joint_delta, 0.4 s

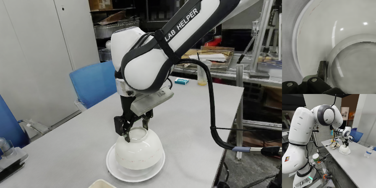R joints -4 32 10 -103 -7 134 23, 647 49 132, -2 0 -100, 26 97 0, 80. Camera 361 412 519, 51 -73 -45, -84 -55 -7

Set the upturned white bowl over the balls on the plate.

R507548493524489533509460
